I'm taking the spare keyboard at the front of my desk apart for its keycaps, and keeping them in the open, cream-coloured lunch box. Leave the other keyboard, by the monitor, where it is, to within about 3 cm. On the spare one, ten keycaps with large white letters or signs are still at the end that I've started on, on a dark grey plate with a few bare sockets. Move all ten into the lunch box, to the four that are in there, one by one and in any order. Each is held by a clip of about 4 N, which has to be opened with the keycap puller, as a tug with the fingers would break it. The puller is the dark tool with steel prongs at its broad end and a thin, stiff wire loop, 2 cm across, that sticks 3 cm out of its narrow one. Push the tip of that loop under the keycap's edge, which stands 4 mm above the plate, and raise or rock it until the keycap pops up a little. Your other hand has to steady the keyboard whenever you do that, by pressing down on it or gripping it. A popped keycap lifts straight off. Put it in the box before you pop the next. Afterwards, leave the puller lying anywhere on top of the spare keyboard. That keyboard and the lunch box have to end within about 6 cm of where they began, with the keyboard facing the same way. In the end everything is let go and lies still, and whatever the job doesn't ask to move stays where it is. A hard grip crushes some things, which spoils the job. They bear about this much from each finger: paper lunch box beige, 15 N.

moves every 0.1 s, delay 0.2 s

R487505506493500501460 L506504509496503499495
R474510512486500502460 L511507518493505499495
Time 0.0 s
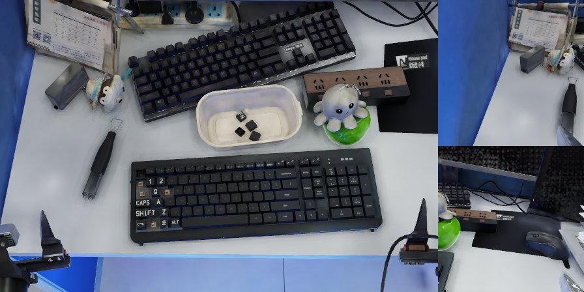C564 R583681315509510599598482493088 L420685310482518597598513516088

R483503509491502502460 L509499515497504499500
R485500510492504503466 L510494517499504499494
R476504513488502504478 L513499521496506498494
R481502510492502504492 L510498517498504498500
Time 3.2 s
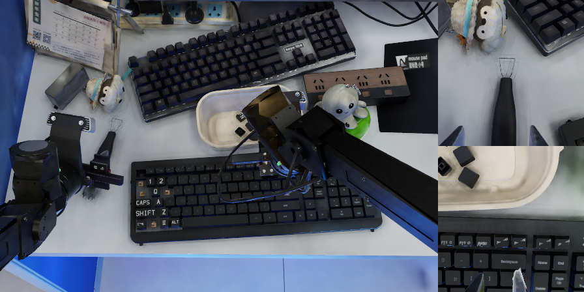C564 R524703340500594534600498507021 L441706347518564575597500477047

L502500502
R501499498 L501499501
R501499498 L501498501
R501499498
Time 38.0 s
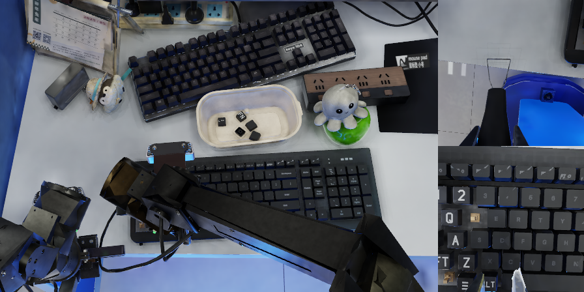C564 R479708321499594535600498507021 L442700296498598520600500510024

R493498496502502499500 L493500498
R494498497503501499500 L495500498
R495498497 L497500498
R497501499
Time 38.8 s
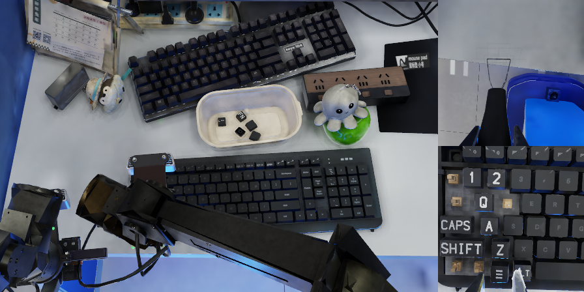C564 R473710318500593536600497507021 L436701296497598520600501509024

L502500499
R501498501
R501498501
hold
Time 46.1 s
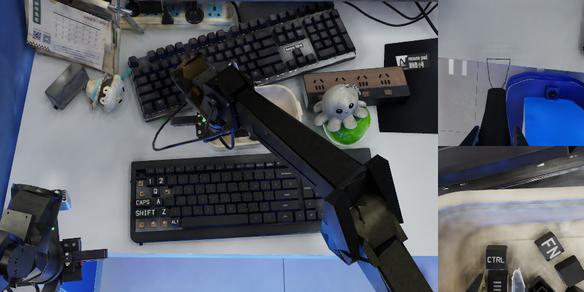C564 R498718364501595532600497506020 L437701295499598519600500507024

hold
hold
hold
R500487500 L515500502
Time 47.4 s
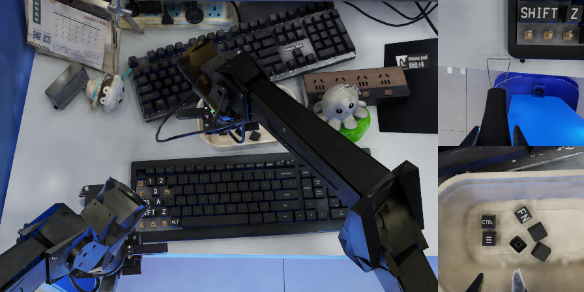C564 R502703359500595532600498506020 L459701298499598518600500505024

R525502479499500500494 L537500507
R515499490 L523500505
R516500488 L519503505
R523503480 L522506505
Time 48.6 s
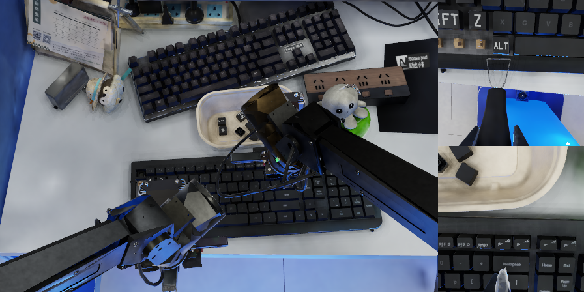C564 R523706340500595531600498506000 L479705301499598518600500507024

R501515500 L498502501
R501514500 L498502501
R502513500 L498502502
R502512499 L498502502
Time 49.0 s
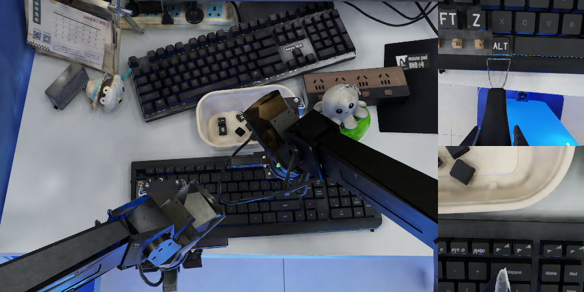C564 R524709340499595531600499506000 L479706301499598518600500507024

R502513499 L498502501
R502513499 L498503501
R502510499 L499502501
R502507499
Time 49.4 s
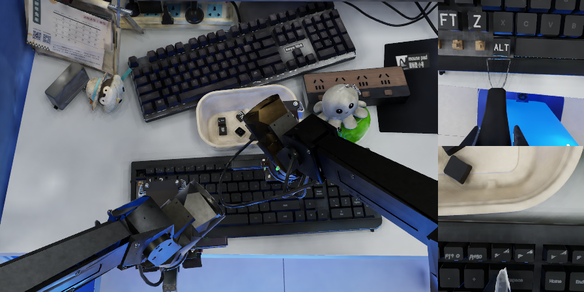C564 R524712340499595531600499506000 L479706301499598519600500507024

R502506499
R502506499
R502505499
R501504499
R501504499
R501504499
R501505499 L500500501
R501505498 L501500503
R501505498 L501501505
R501505499 L501501506
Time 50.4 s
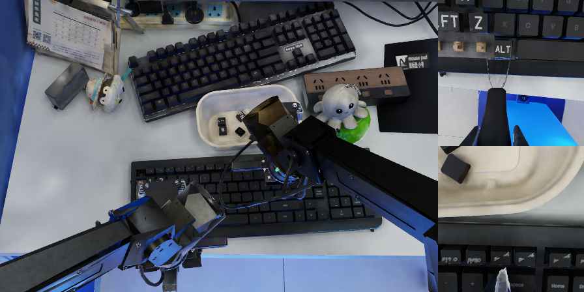C564 R523713340499595531600499507000 L478707302498598519600500508024

R501505499 L501500504499501502490
R501505499 L502500503499501505490
R501505499 L504500502500501511490
R501505498 L505500503500501516490
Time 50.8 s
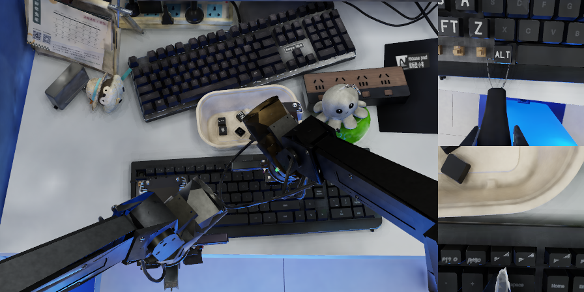C564 R523713340499595531600499507000 L478707303497598518600502508024

R501505498 L506500503500500517490
R501505499 L506500503500499517490
R501505499 L506501502500499517490
R501505498 L505501503500500517490
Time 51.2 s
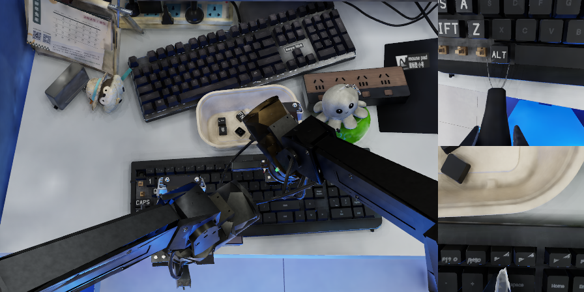C564 R523713340499595531600499507000 L480707303476596516597523507024

R501505499 L503501503500500510490
R501505499 L501501502501500504490
R501505498 L498501500501499493490
R501505498 L495501498502499486490
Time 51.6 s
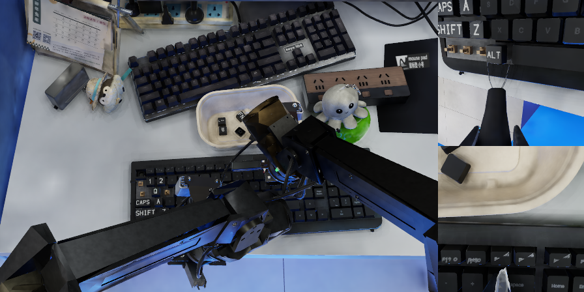C564 R523713340499595531600499507000 L482707303459590515591540506024

R501505499 L496501495501500481490
R501505499 L497500492500501481490
R501505498 L499499491499501481490
R501505498 L499497493500501481490
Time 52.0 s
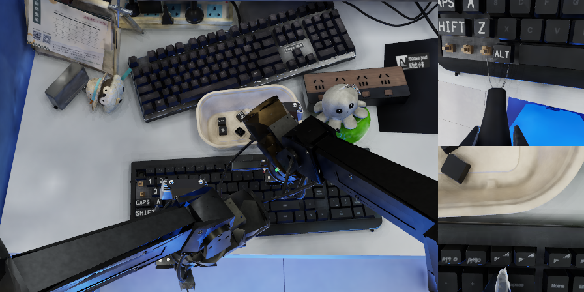C564 R523713340499595531600499507000 L480707303472594518596527509024

R501498499 L500494496500501485490
R501492499 L502491498500502489490
R490485493499500499521 L502489498499502494490
R478478489500500500521 L502486497499501497490
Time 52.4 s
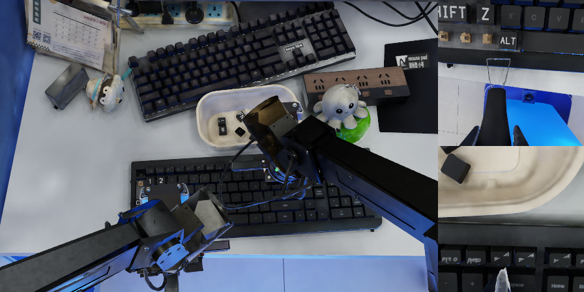C564 R524713340499595531600499507000 L478706300494598519599504509024

R476480489500501500515 L501487497
R476489487 L487492496
R474497486 L472497495
R470499483501501499500 L466499496
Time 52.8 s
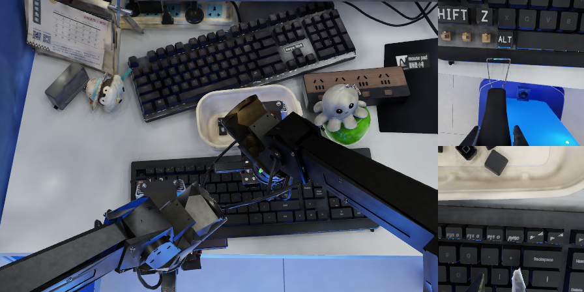C564 R516707337498595530600499508021 L478702300498598519600500509024

R469498484 L466499496
R468497485502502499500 L466500495
R469498486502502499500 L467500495
R470498485502502499500 L467500495499503500490
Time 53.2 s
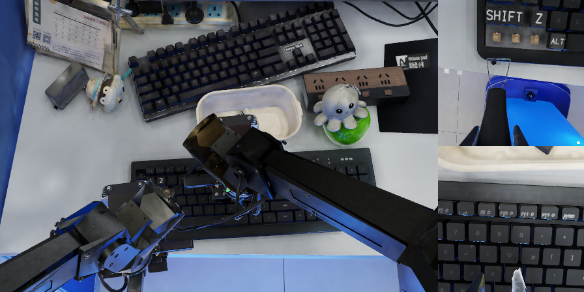C564 R504707331499595530600499508021 L465701298498598519599500510024

R470498485502503499500 L467499495499503500490
R470498485502503499500 L468499495499503499490
R474498487 L472500496499503499490
R479498490 L477500496499503499490
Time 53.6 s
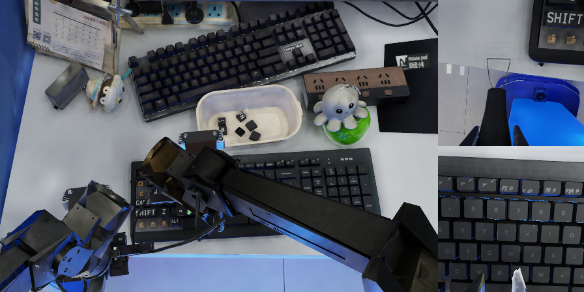C564 R491708324499595532600498508021 L451701297498598520599500510024

R484497492 L482500497499503499490
R487497493502501499500 L486500497499503499490
R490497494 L489500497499503499490
R492497496 L492500497499503499490
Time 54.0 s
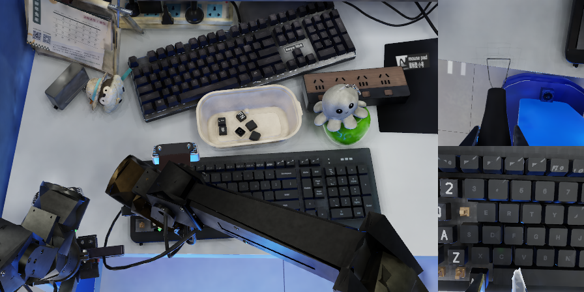C564 R482709320500595532600498507021 L442701296498598520599500510024

R494496498 L494500498
R497496499 L497500498
R499499499
R500502500 L502500499
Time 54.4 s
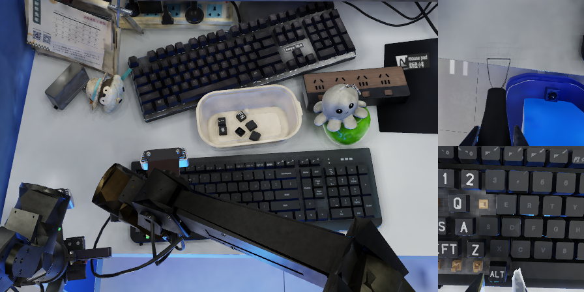C564 R478709318500595532600498507021 L437701296497598520600501509024

R500504500 L502500499
R500504501 L502500499
hold
R500498501
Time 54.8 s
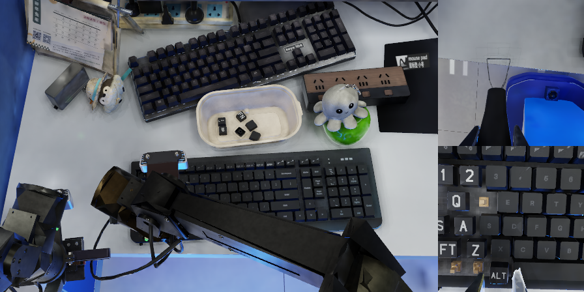C564 R478711318500595532600497507021 L437701296498598519600500508024

R500497501
R500497501
R500498501
R500498500
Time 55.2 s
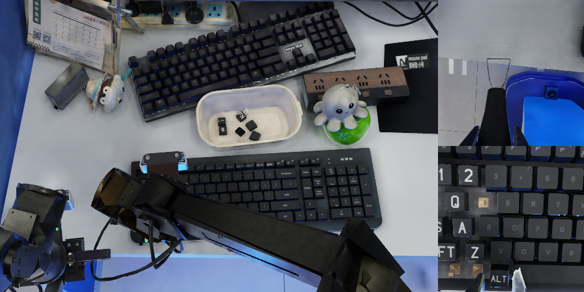C564 R478711318501594533600497507021 L438701295499598519600500507024

hold
hold
hold
hold
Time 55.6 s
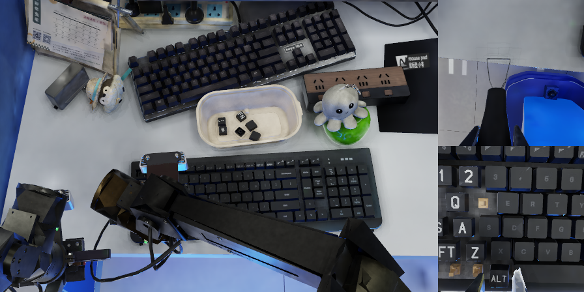C564 R478711318501594533600497506021 L438701295499598519600500507024

R500502501
R500505501
R500507501
R500508501
R500506501
R500505501
R500504501
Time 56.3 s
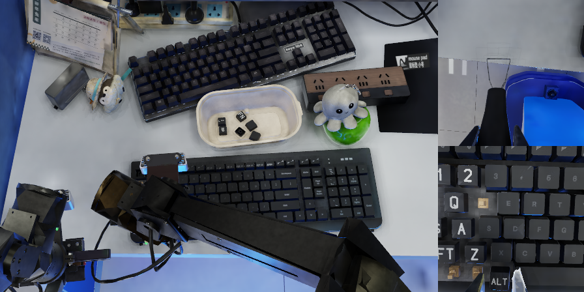C564 R478712318501594534600497506021 L438701295499598519600500507024

R501504501
R501503501500501500489
R501503501500501500489
R500502501500500500494
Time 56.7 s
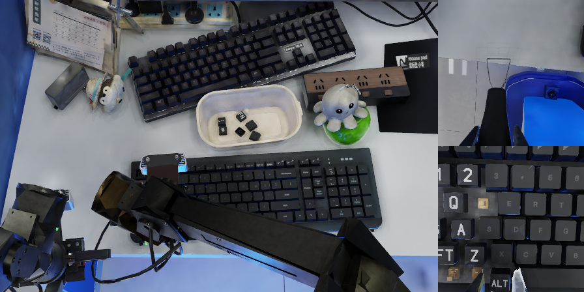C564 R478713318501594534600497506019 L438701295499598519600500507024

hold
R500500500
R500499500
R500496500500500501507
R500494500
R500491500
R500487500
R500489500
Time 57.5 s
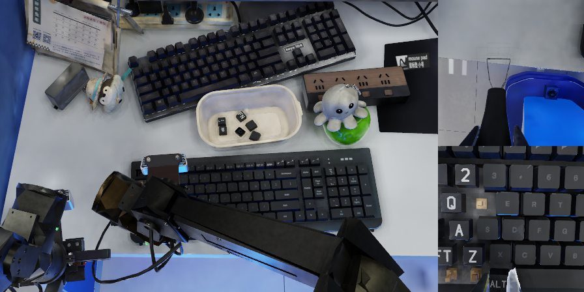C564 R478713318501594534600497506014 L438701295499598519600500507024

R500492500
R500493500
R500493500
R500493500
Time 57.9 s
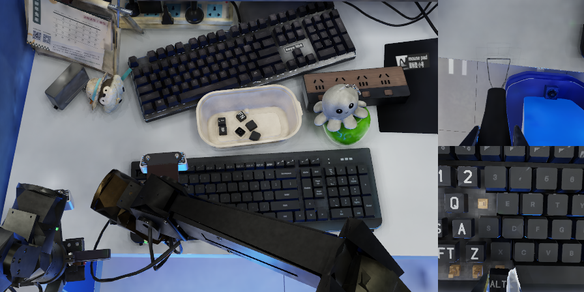C564 R478711318501594534600497506014 L438701295499598519600500507024

R500495500
R500497500
hold
hold
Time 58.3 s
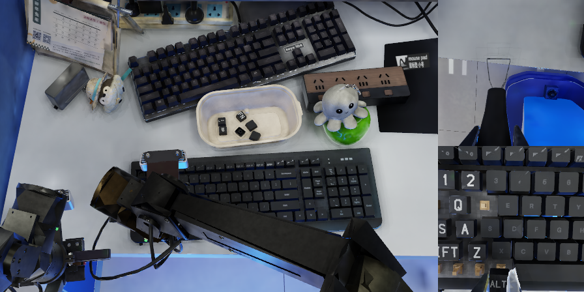C564 R478710319500594534600498506014 L438701295499598519600500507024

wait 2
R506489514
R513478529
R519483537501500499500
R520493536
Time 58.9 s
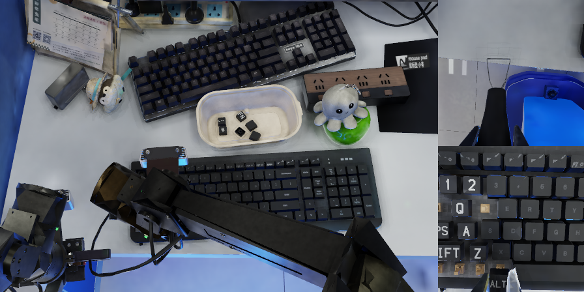C564 R479707321500594534600498506014 L438701295499598519600500507024

R516500531
R515502532
R516505532
R516504532500498499500
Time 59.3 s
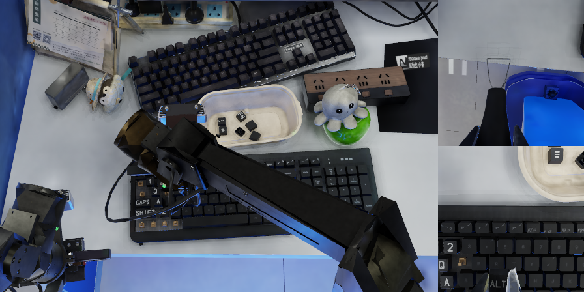C564 R485702334500593536600498504014 L438701295499598519600500507024

R515504532
R514503533
R515504532
R516504531
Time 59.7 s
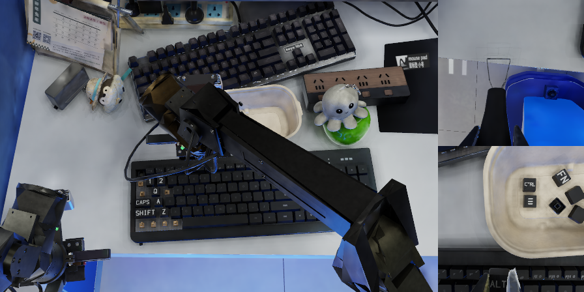C564 R492701349500593536600498505014 L438701295499598519600500507024

R515504532499499499500
R516505531
R514516526
R511523520499498499500
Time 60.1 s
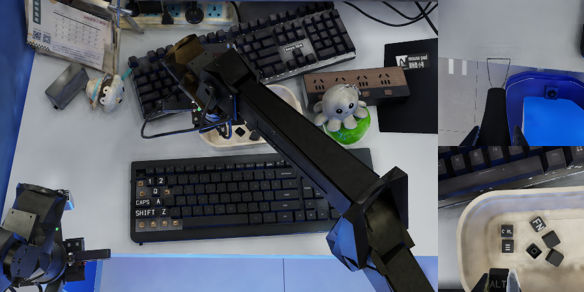C564 R498700363500593537600499504014 L438701295499598519600500507024

R506523513
R500521508
R498521504
R497518501
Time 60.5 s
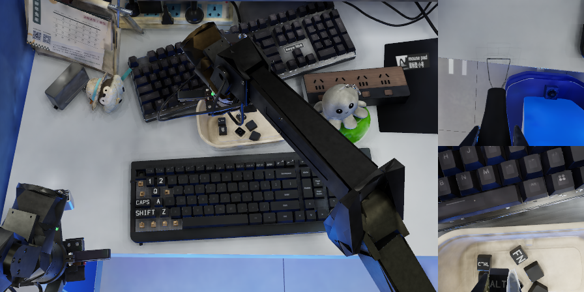C564 R502706370501593537600497505014 L438701295499598519600500507024

R497512502
R497507503
R497503503
R498504502
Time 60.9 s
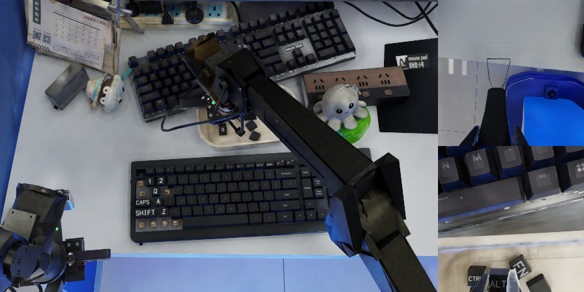C564 R502713370501593536600497506014 L438701295499598519600500507024

R498507501
R498509501
R498507502
R498504501500500501514
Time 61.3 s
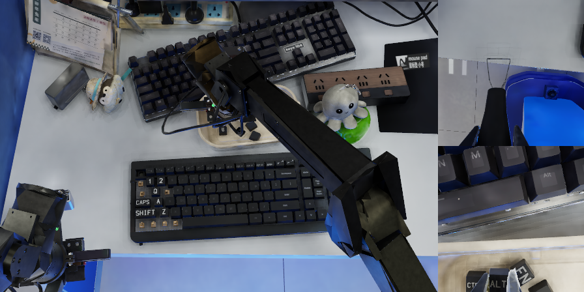C564 R502715370501593536600497506014 L438701295499598519600500507024

R498502501500500501507
R499502501
R499503500
R499503501
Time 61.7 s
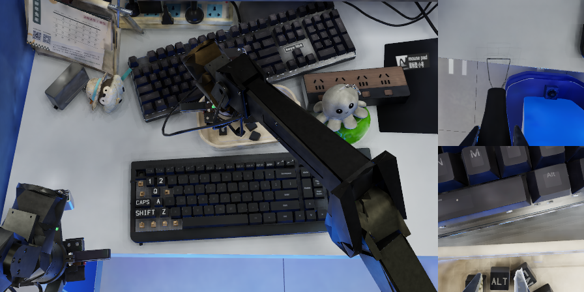C564 R502716370501593536600497506022 L438701295499598519600500507024

R499502501
R499502501
hold
hold
